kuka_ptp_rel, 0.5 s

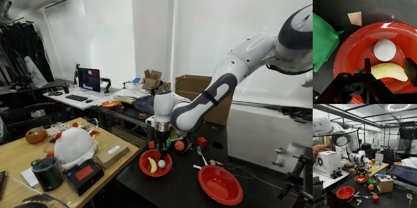R joints -12 69 31 -81 -46 138 -18, 664 174 88, 0 0 -100, -82 58 0, 51. Camera 331 521 563, 69 -63 -36, -67 -74 1

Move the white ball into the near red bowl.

PTP_REL {A1 1.30, A2 3.36, A3 -1.09, A4 2.38, A5 -0.90, A6 1.33, A7 0.50}
GRIP(52.1)
